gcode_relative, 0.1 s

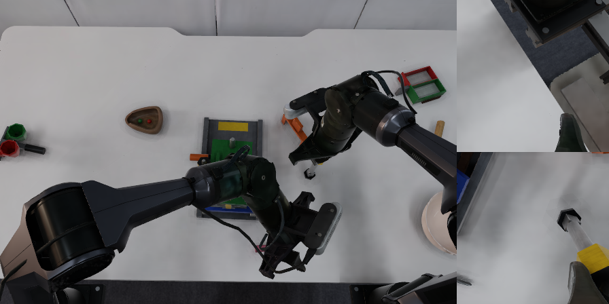R 283 -193 153, -2 -2 -100, 44 -90 1, 25. L 83 -138 167, -43 -49 -76, -84 52 13, 40. Camera -1 1 858, 38 0 -92, -1 -100 0

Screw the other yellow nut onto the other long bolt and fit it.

T1 G91 G1 X-1.9 Y6.6 Z-0.4 A0.1 B0.0 C3.7 S0.0
T2 G91 G1 X-2.2 Y10.8 Z4.0 A0.4 B1.0 C4.1 S40.5
